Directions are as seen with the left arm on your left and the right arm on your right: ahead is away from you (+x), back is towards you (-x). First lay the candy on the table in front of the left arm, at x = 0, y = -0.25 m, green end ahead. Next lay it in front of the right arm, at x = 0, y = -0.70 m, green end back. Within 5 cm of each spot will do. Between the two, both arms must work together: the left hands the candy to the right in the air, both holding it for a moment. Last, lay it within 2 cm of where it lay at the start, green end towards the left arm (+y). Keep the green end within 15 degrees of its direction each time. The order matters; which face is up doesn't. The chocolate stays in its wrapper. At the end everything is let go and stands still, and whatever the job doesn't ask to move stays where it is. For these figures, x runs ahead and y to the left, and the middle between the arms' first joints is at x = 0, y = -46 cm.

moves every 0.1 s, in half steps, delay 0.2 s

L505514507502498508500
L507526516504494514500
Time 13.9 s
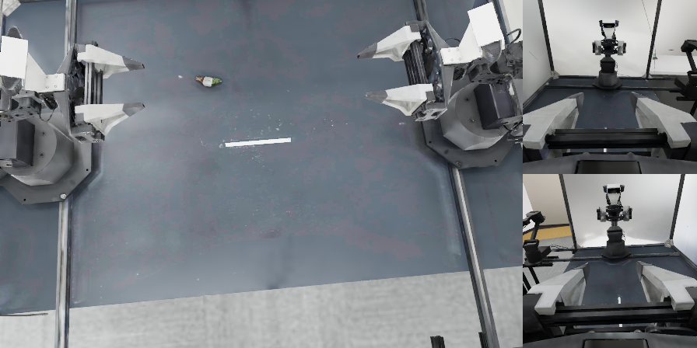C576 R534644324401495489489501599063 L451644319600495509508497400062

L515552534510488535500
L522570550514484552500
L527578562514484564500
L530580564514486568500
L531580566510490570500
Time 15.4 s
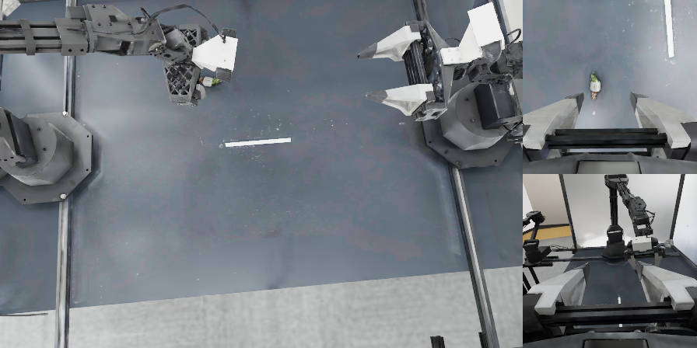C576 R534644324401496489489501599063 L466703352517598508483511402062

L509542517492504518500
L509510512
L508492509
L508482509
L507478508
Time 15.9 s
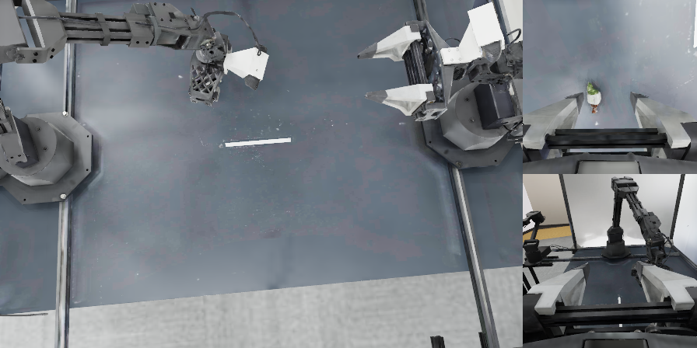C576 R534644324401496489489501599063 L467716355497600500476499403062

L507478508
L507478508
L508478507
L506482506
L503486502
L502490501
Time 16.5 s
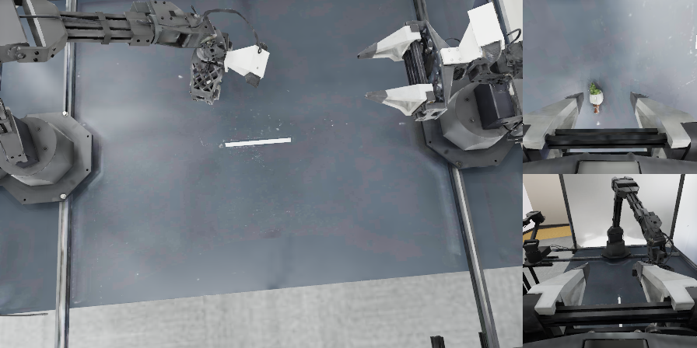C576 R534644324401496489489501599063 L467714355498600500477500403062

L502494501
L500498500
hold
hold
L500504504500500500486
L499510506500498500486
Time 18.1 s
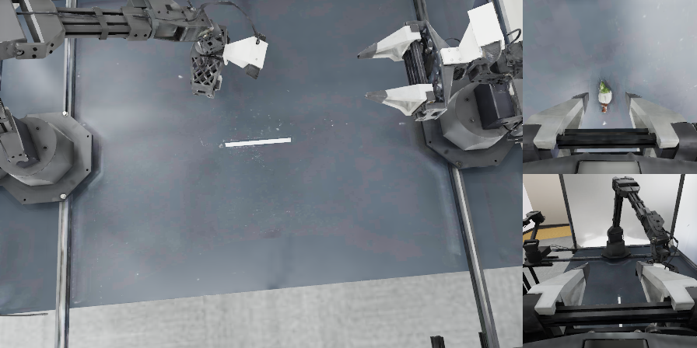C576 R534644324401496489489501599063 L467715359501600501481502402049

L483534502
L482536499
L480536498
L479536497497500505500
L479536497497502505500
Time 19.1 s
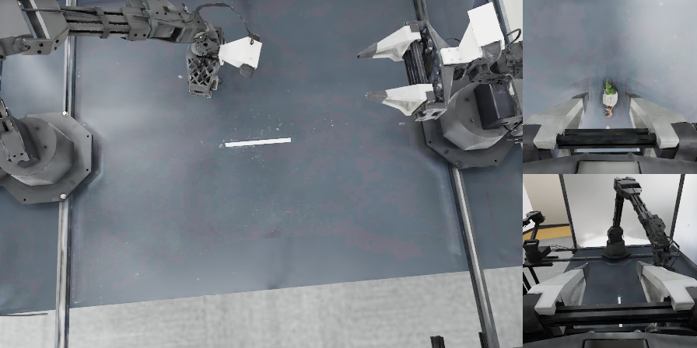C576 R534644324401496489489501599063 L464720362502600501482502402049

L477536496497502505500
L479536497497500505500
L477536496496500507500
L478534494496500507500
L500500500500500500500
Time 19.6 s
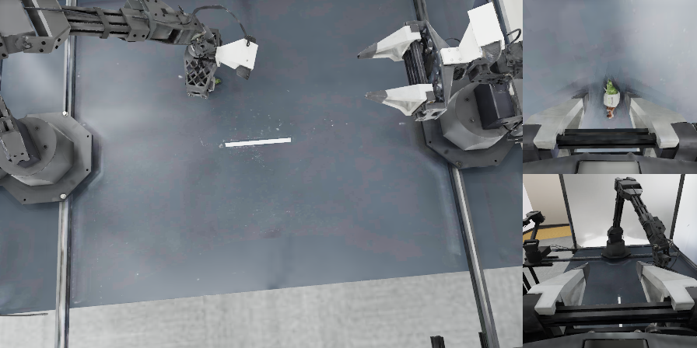C576 R534644324401496489489501599063 L463723362502600501482502402049

L500500500
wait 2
L498504499499500502460
L498504499499500502460
L498502499500500500466
L498502499500500500481
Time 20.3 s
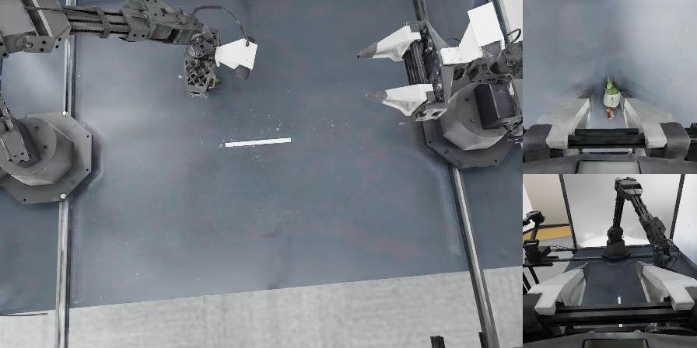C576 R534644324401496489489501599063 L463723362502600501482502402020

L498502499500500500482
L498502499499500502482
L498488496499498502490
L496474495499494502490
L493454484500466500490
L490442473499440502490
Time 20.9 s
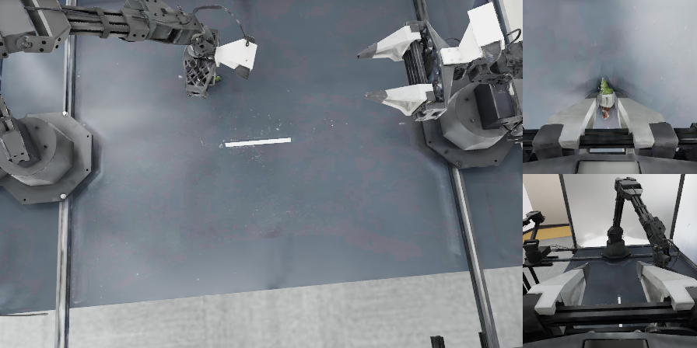C576 R534644324401496489489501599063 L462721362501600501488501401020

L480442459496428502490
L475448444495430504490
L478462450497448505490
L484472463498466503490
L490488478498484503490
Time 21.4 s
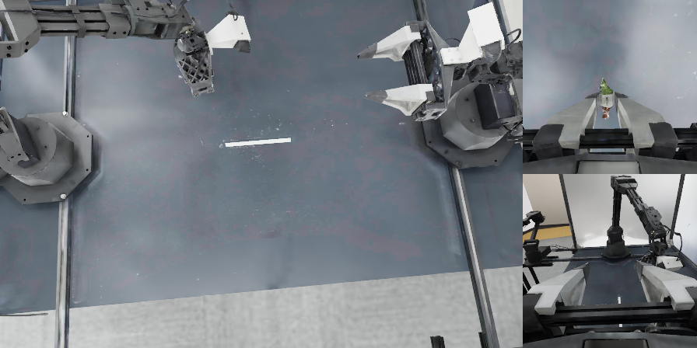C576 R534644324401496489489501599063 L459710355500600500535500406020

L494496487499494502490
L497502489
L499502490
L498502492
L498504492
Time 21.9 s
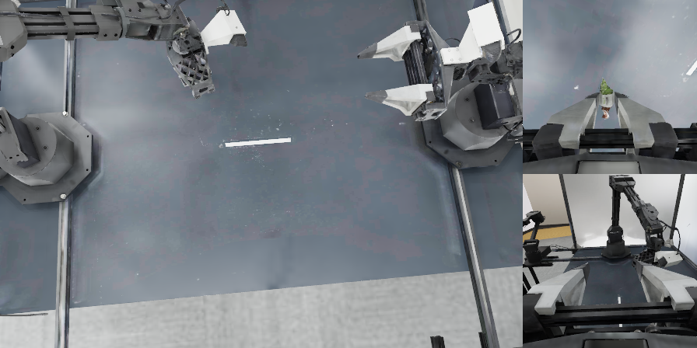C576 R534644324401496489489501599063 L457708354499600500543500410020

L500502493
hold
hold
hold
hold
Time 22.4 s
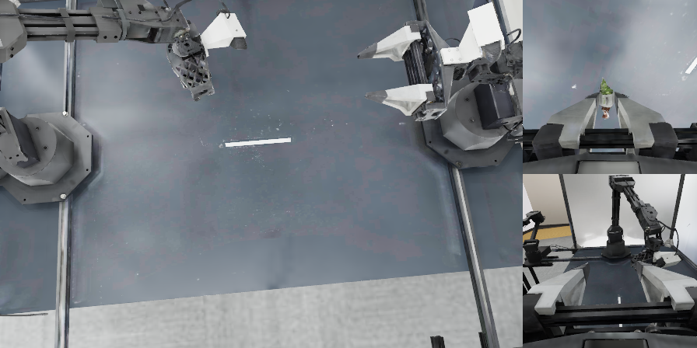C576 R534644324401496489489501599063 L457708353499600499542500409020

hold
L492500486500490500490
L485500473500478500490
L472502440500450500490
L458502416499426502490
L449508399499412502490
L443514394500408500490
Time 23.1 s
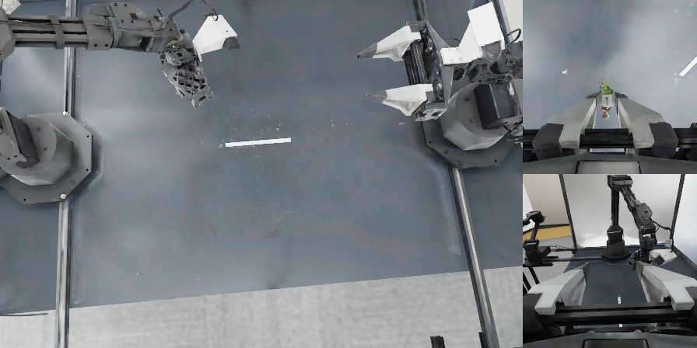C576 R534644324401496489489501599063 L453708344499600499568500427020

L442530393500406500490
L442542395499408502490
L455558421498426503490
L465568448500442504490
L478558474500468504490
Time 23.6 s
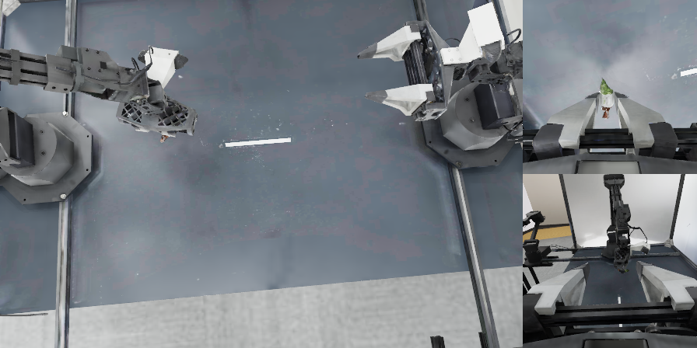C576 R534644324401496489489501599063 L442713321501600499600499492020

L484548488501490505490
L488532498500500507490
L487522499500502507490
L487516499500502507490
L488516500499500506490
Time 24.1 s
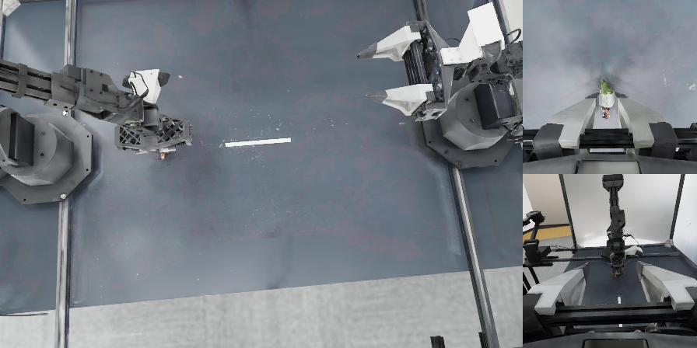C576 R534644324401496489489501599063 L441720317503600500600497506020

L488514500499500506490
L490514501500500507490
L492510502499500506522
L495506501500500504522
L497502501499500502516
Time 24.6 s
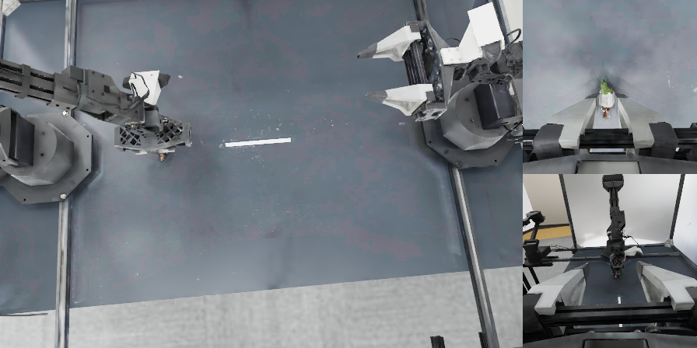C576 R534644324401496489489501599063 L440722317500600500600500506031

hold
hold
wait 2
L498502515
L497506529
L499504525
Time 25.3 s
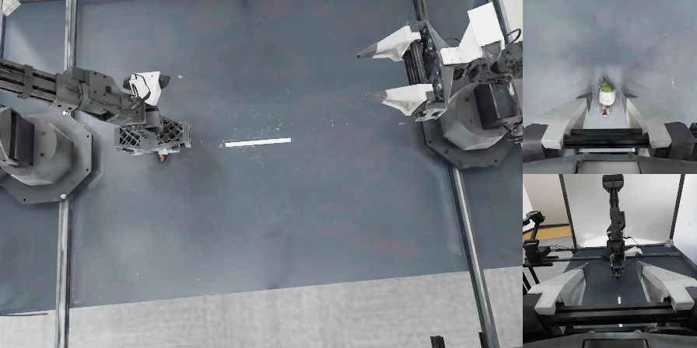C576 R534644324401496489489501599063 L439722318500600499600500505040

L500502512
hold
hold
hold
L502500501501500498461
L502500501501500498461
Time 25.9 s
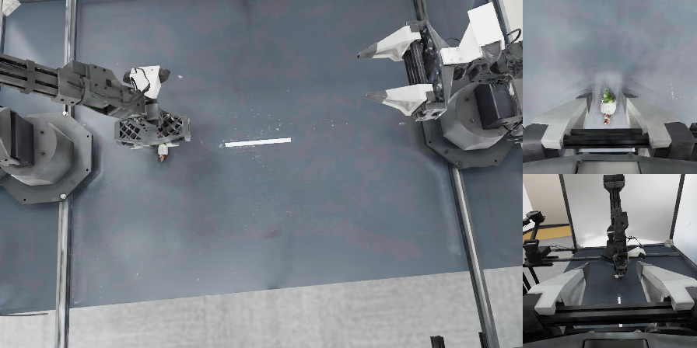C576 R534644324401496489489501599063 L439722321499600499600501506040

L502500501500500500476
L500500500500500500482
L500500500500500500482
L500500500500500500482
R496508500500500500486 L504482500500502500490
R491516499500500500486 L507464500501504498490
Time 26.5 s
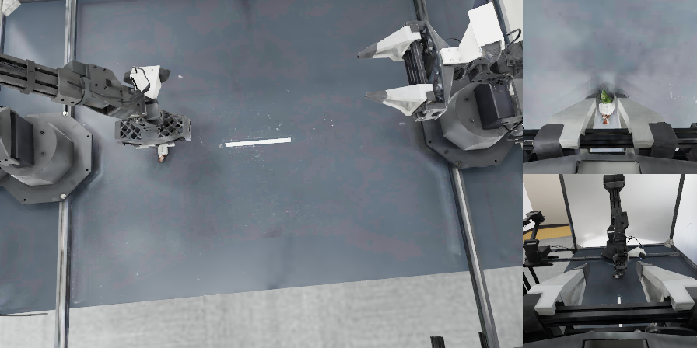C576 R534644324401496489489501599063 L439722321500600499600500506019

R479536500501500498492 L531442502506522478490
R470554499 L553430500509542457490
R466566499499502497500 L569428500517554443490
R468572500 L571436497520556440490
R470574499 L574442496526558439490
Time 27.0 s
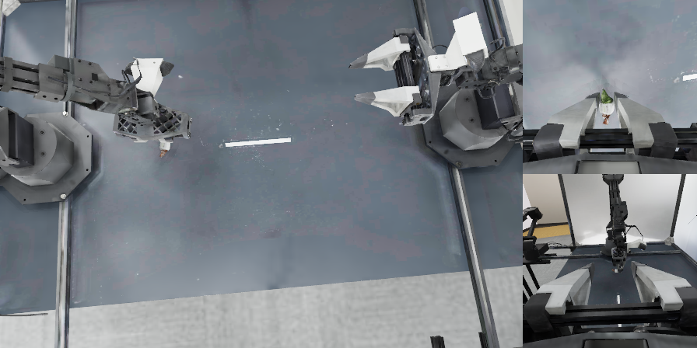C576 R530652325401496490490501599049 L445712322518598502597483485019

R471572497501500498500 L576446495530556439490
R471570497 L579448495535552439490
R472570500 L582448494538550439490
R472570500500502500500 L583450497544548440490
R469568501 L583452497546544439490
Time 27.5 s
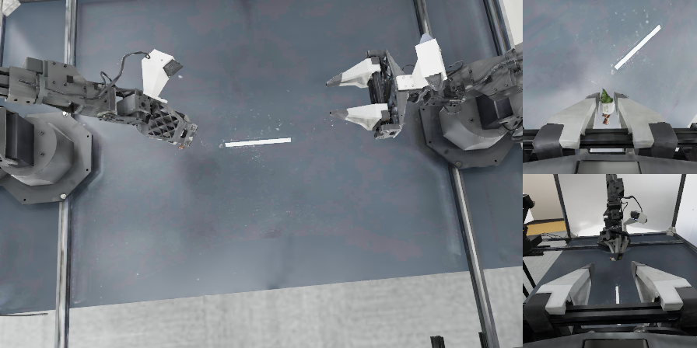C576 R522669324400499490490501600049 L461702322560580507566455440019

R464564498 L583456497553540440490
R460556498502500501500 L584458495554536441490
R453550494 L584460495557530441490
R446544497 L583460497557524441490
R441534494501500503500 L583458497559518442490
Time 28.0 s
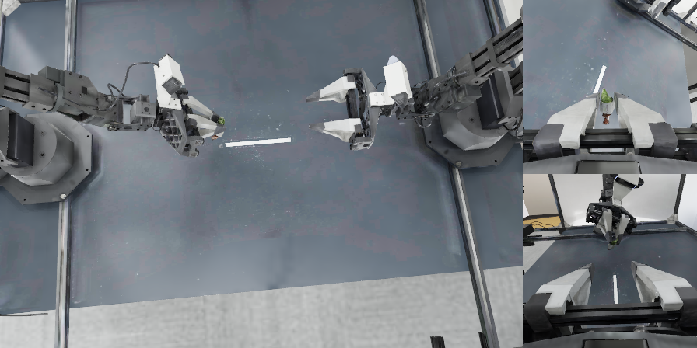C576 R515685325400502492492501600049 L479694322590543508524467409019

R438526495 L583454497557514441490
R450512494 L566460497543508453490
R464502495 L550466497529504466490
R481494496 L530476496514502480490
R490492497 L517480494507502488490
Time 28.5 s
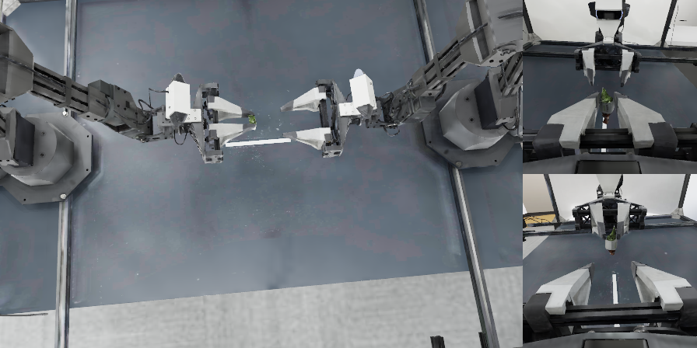C576 R503693324400502492492501600049 L494689323599507508508499400019

R497488498 L510482494502502492490
R498488496 L507484492501502494490
R498486499 L506484494501502494490
R499486497 L506484494501502494490
R498486499 L506488494
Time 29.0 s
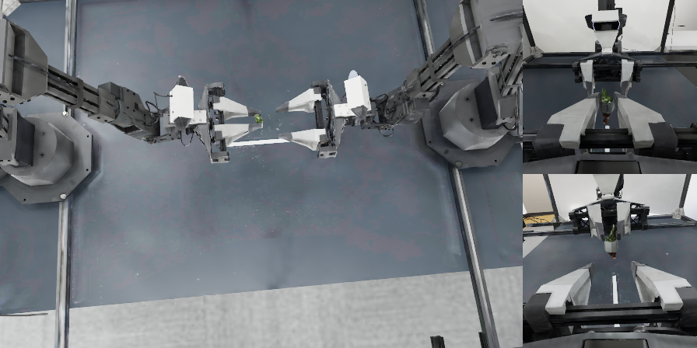C576 R502693324400502492492501600049 L495688323600504508508501400019

R498488499 L502492497
R501492498 L501494498
R501496498 L501496498
hold
hold
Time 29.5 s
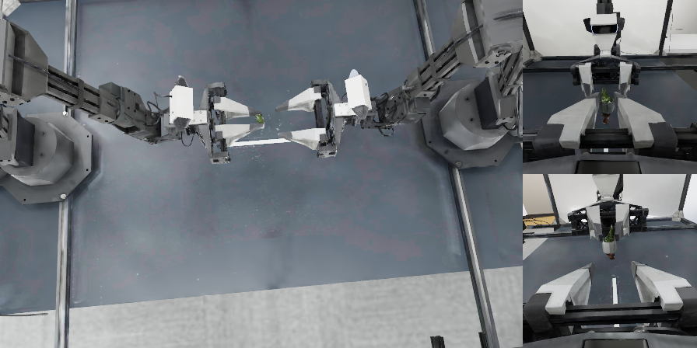C576 R502692324400501492492500600049 L496687322600502507507501400019

hold
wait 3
R489498496
R476496493
R459492491
R451492486
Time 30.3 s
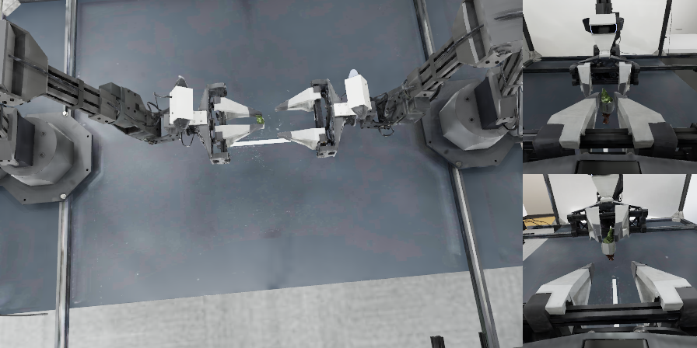C576 R501691324400500492492500600049 L496687322600502507507502400019

R458496490
R466502492
R480506495
R490506497
R497508498
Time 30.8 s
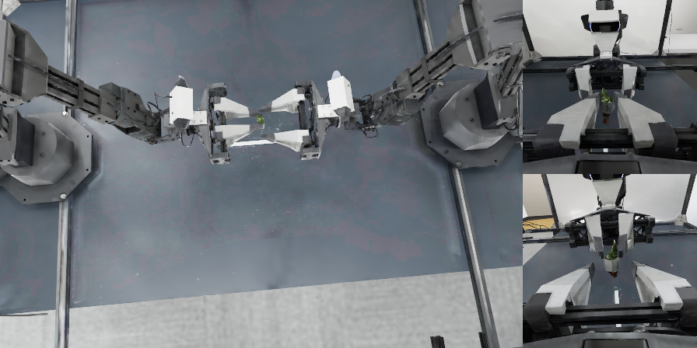C576 R493690322400500492492500600049 L496687322600502507507502400019

R497508498
R497508498
R497506498
R497504498
R499504497
hold
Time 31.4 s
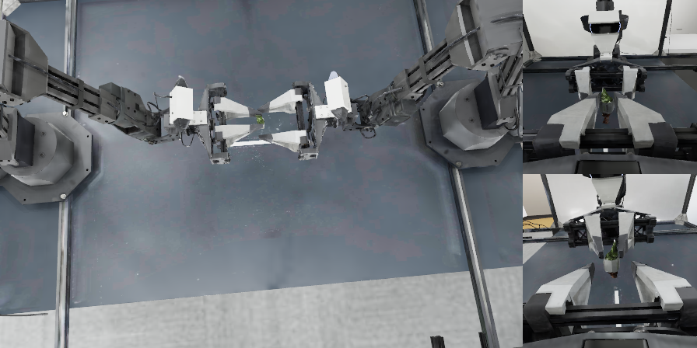C576 R493690322400500492492500600049 L496687322600502507507502400019

hold
hold
hold
R500498500500500500460
R500498500500498500460
R500500500500498500466
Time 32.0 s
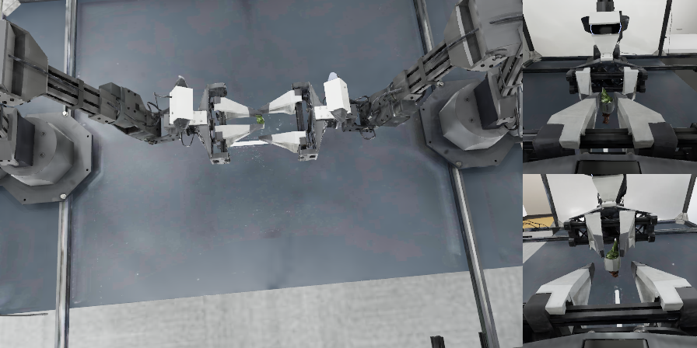C576 R493691322400501492492500600035 L496687322600502507507502400019

R500500500500500500482
R500498500500500500482
R499498502500500500482
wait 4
L499498502500498500522
L499498502500498500522
L500498500500500500517
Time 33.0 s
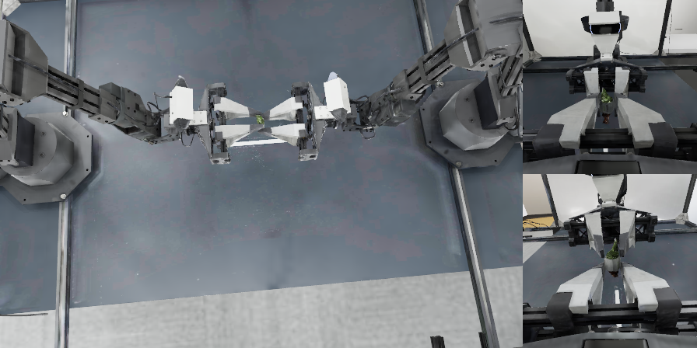C576 R492691322400501492492500600019 L496687322600502507507502400023

hold
hold
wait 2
R520498502501500498490 L483500497
R536500505505500496490 L465498496
R563510506525498480490 L428480493
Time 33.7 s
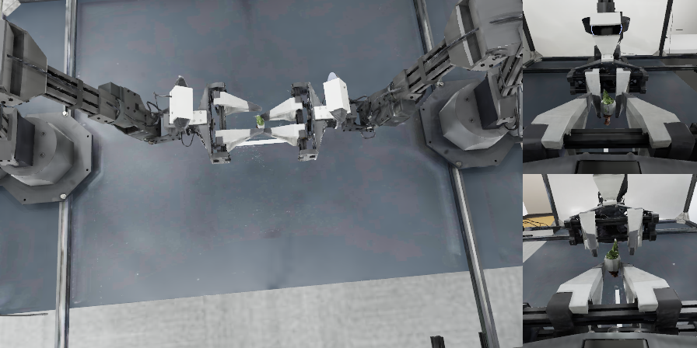C576 R494690322400501491491500600019 L495686322600501507507502400040

R580514509544496463490 L398464490
R586520510557492449490 L389436489
R587526513560488444490 L390420490
R586534515561484443490 L398410490
R588540516560480440490 L404406491
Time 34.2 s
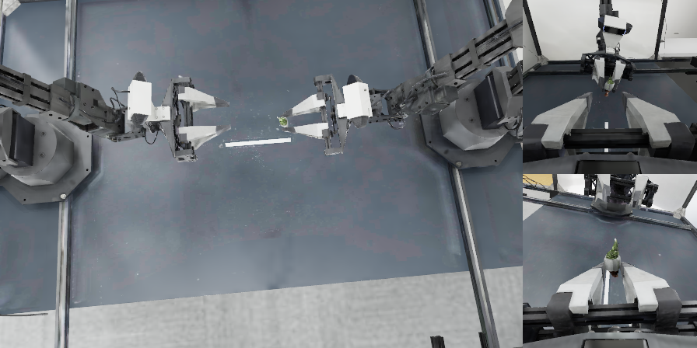C576 R508690323404528491482470594019 L476674321600499507507502400040

R587542517555474440490 L408410491
R586542515551472439490 L412418493499500506500
R582542517549466438490 L434448494499500506500
R579540515548462440490 L454472496498500508500
R574540515542458439490 L480494498498500508500
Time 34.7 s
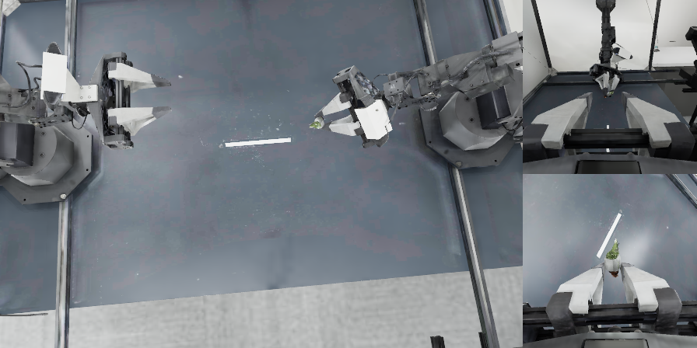C576 R526697325427568493445449566019 L456651319600498508508502400040

R574542515538454439490 L497504501499500506500
R571548513531452437490 L507508500
R570552510527452437490 L509508501
R566560510521450436490 L509508501
R559564510516446436490 L509508501
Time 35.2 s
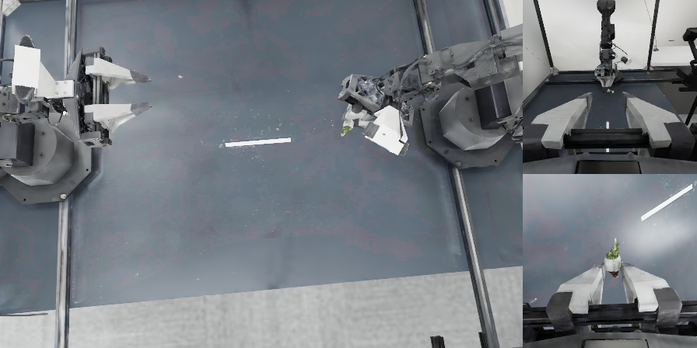C576 R544706328470595498406471518019 L453649319600500508508502400040

R546570508509460448490 L509504501
R535570506503474463490 L506504501
R523556504501486478490
R512540502500496488490
R511526502500500493490
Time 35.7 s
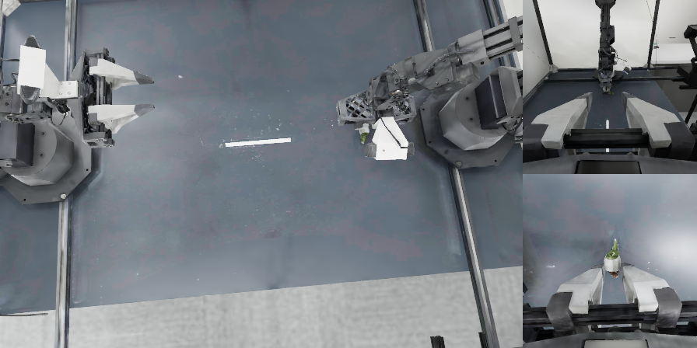C576 R551718330498600500400498492019 L454650319600502507507502400040

R513518501500500493490
R516514500501500491490
R515512502500500493490
R516514500500500493490
R513512501500500493490
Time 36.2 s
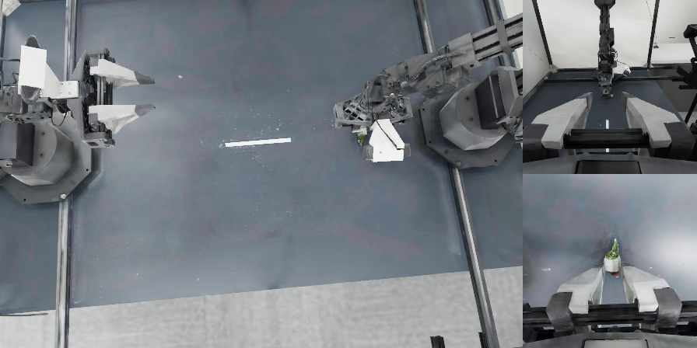C576 R551719330498600500400498492019 L454650319600502507507502400040

R513510501500500493490
R509506501
R504502500
hold
hold
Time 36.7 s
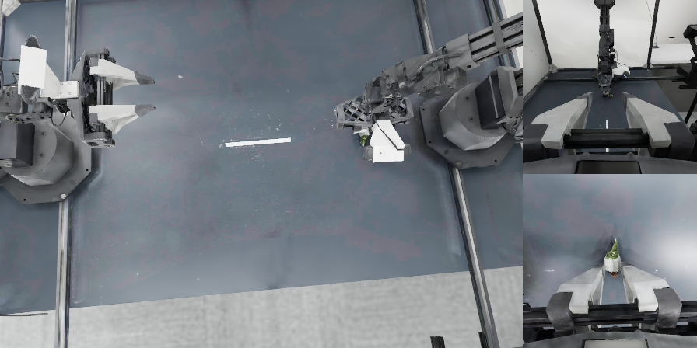C576 R552721330501600500400501492019 L454650319600502507507502400040

hold
R500498500
R498494499
R500496500
R497496501
R496496500501500503522
R496496500501500503522
R497496501501500503517
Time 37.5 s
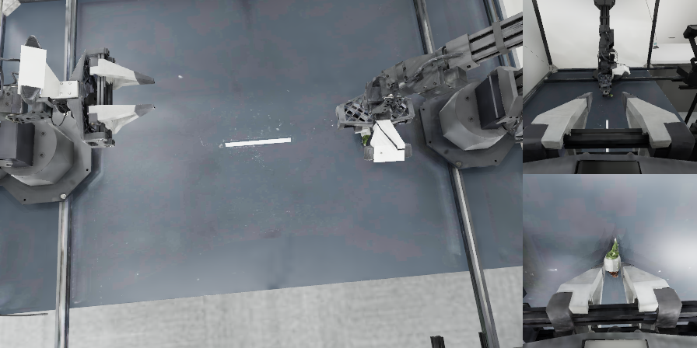C576 R553721330502600500400502492023 L454650319600501507507502400040

R497498501
hold
hold
hold
R502506489
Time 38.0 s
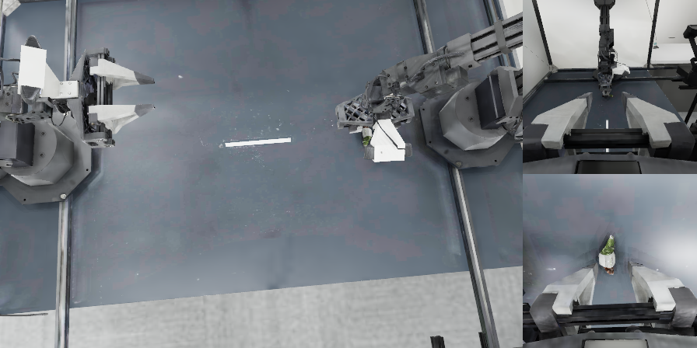C576 R552720330501600500400501492040 L454650319600501507507502400040

R502510480
R503510483
R503508490
R503504495
R505504496
R505504496
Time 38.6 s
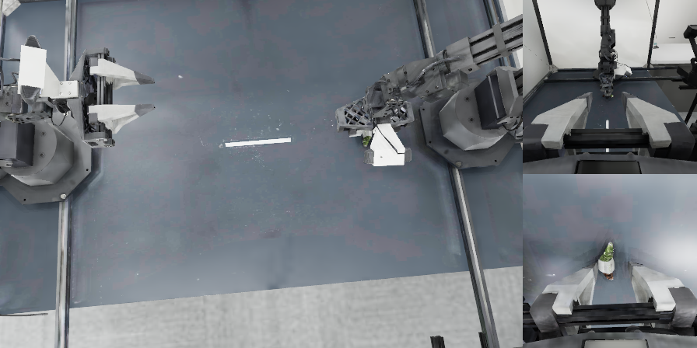C576 R552721328500600500400500492040 L454650319600501507507502400040

R502504497
R502502497
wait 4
R507504500
R514506499
R510506499500500500460
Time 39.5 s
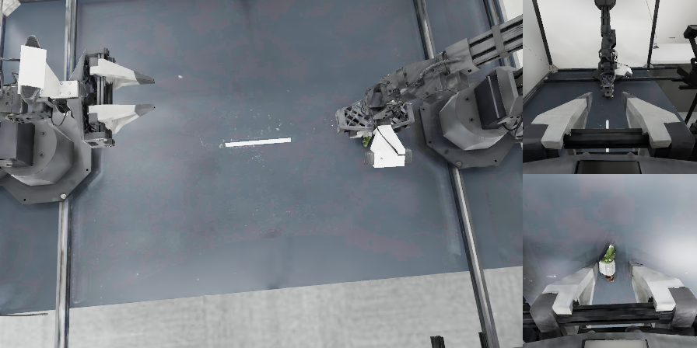C576 R553722327501600500400501492040 L454650319600501507507502400040

R503502499500500500460
R498498499499500502475
R498498499500500500481
R500498500500500500481
R497498501500500500481
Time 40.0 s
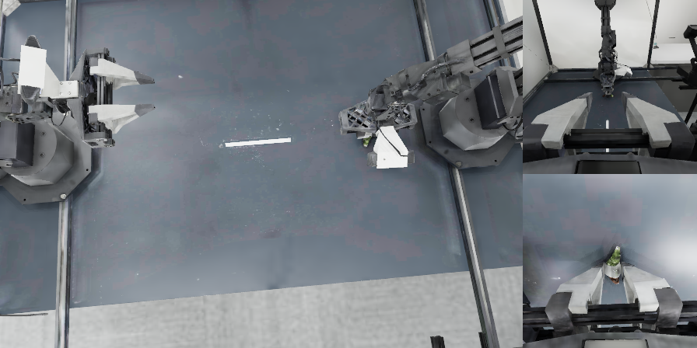C576 R554722327501600500400501492020 L454650319600501507507502400040

R492482502
R486464504499502502490
R446442518500522504490
R411430530500542504490
R386434543500562504490
R375446548500570504490
R364458551499572506490
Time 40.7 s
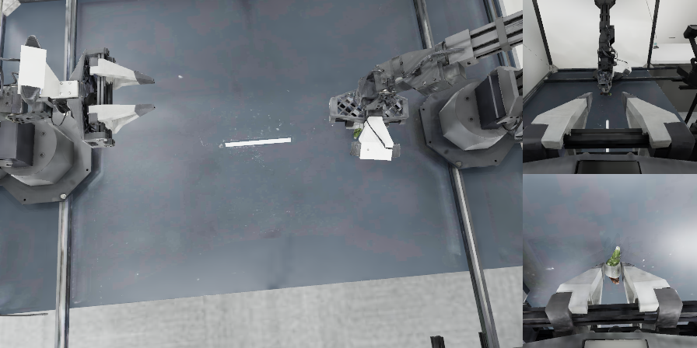C576 R543712331501600500401501513020 L454650319600501507507502400040

R359464553499572506490
R356472554497570505490
R355474555497568505490
R354478557498568508490
R354482557498568508490
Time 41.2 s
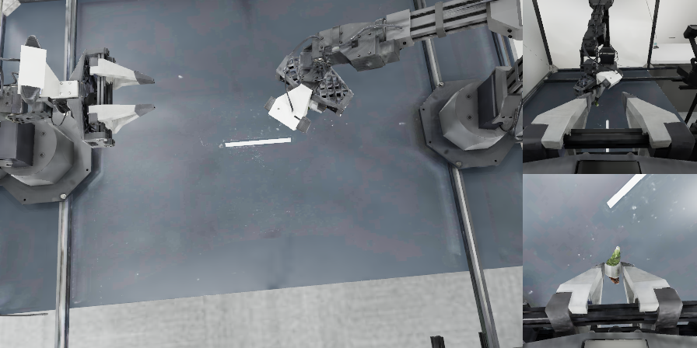C576 R514706341499600499423500564020 L454650319600501507507502400040

R354488557498566508490
R352492558497564510490
R353500559497564510490
R355504560497564510490
R372518554497552510490
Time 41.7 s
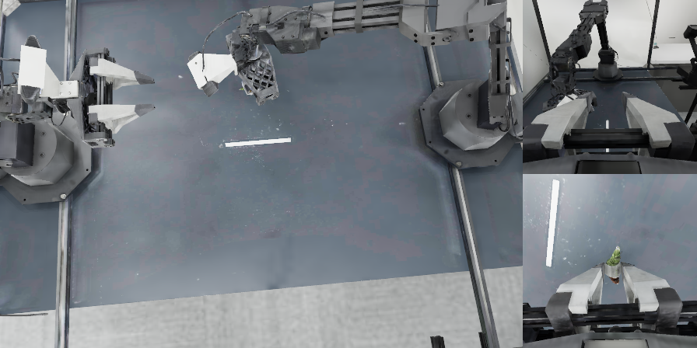C576 R483708352497600499465500594020 L454650319600501507507502400040

R387526548498538508490
R425524535499520509490
R458514525500510507490
R477492517502504508490
R483478513502504508490
